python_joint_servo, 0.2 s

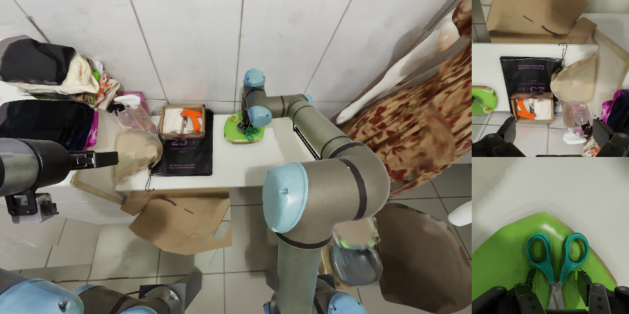R joints 95 -49 76 -118 -90 -44, 712 -75 58, 0 0 -100, -76 65 0, 51. L joints 73 -126 111 -105 -83 -15, 381 327 443, 50 -1 -87, 0 100 -2, 88. Camera 175 33 850, 44 -5 -90, -5 -100 3
right.servo_j([1.656, -0.860, 1.333, -2.054, -1.574, -0.760])
right.gripper.move(0.051)
left.servo_j([1.268, -2.199, 1.942, -1.828, -1.443, -0.262])
left.gripper.move(0.088)

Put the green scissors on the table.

right.servo_j([1.656, -0.858, 1.336, -2.061, -1.574, -0.760])
right.gripper.move(0.052)
